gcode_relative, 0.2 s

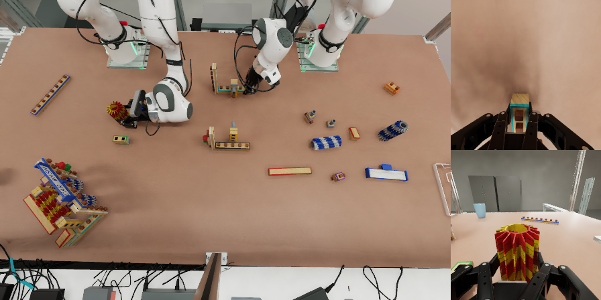R 375 -463 66, -9 -96 -25, -100 10 0, 69. L 209 118 23, -2 -30 -95, 100 -2 -2, 32. Camera 839 24 935, -32 0 -95, -1 100 0

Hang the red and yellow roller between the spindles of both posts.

T1 G91 G1 X2.5 Y5.7 Z45.0 A0.2 B0.2 C-0.1 S29.6
T2 G91 G1 X0.0 Y0.0 Z0.0 A0.0 B0.1 C0.2 S0.0
